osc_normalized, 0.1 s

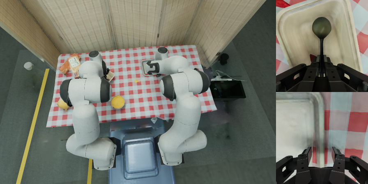R 602 -215 24, 0 -1 -100, -100 -9 0, 42. L 591 260 35, 0 0 -100, 56 -83 0, 6. Camera -23 -8 1141, 38 -2 -93, -6 -100 0

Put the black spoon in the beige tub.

[0.001, 0.002, -0.002, 0.000, 0.000, 0.000, 0.02, 0.000, 0.000, 0.000, 0.000, 0.000, 0.000, 1.00]
